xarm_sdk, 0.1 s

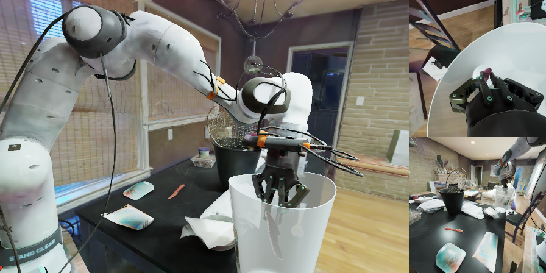R 398 -438 252, -36 -9 -93, -1 100 -9, 25. Camera -18 -613 530, 70 68 -21, 70 -71 2
arm.set_servo_cartesian([397.9, -438.3, 252.4, -174.5, -21.0, 178.5])
arm.set_gripper_position(240)

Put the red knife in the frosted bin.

arm.set_servo_cartesian([388.1, -437.5, 217.0, -173.8, -21.7, 176.3])
arm.set_gripper_position(0)
